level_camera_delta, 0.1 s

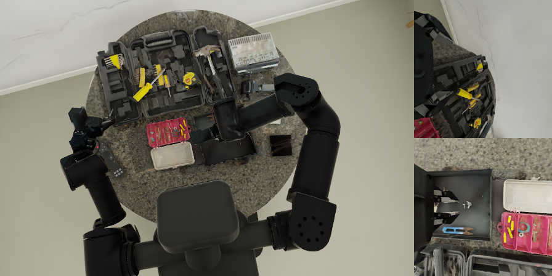R 68 1209 106, 0 100 -1, -28 0 96, 25. L -407 1126 196, 9 59 80, 99 -2 -10, 107. Camera 1270, 0 100 7, 100 0 0

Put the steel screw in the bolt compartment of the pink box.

R507502499500497500501
